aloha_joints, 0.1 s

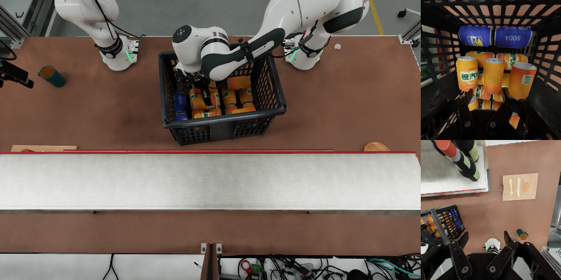R joints -2 -4 -1 -88 3 77 1, 489 -544 510, -12 4 -99, -7 -100 -3, 89. L joints -20 41 -54 -92 42 102 -6, 337 -9 175, 6 22 -97, -98 -18 -11, 77. Camera 830 11 1019, -32 -1 -95, 0 100 -1
[-0.356, 0.711, -0.935, -1.611, 0.730, 1.785, -0.097, 0.87, -0.043, -0.066, -0.024, -1.530, 0.044, 1.339, 0.010, 1.00]

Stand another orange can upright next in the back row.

[-0.350, 0.783, -0.956, -1.546, 0.689, 1.788, 0.009, 0.87, -0.043, -0.066, -0.024, -1.530, 0.044, 1.339, 0.010, 1.00]
